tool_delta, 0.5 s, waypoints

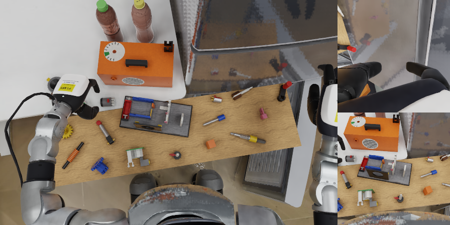R 373 611 219, 1 60 80, -3 -80 60, 42, tips -18 93 191, -20 149 198, -18 100 111, -38 101 107, -57 106 101. L -241 829 221, 36 93 2, 0 -2 100, 47, tips 10 91 194, 11 154 199, 12 102 112, 31 108 109, 49 113 101. Camera 891, 0 98 21, 100 0 0

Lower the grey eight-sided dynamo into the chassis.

R500500500500500500497t500500500i500500500 L505503557508501501507t500500500i500500500
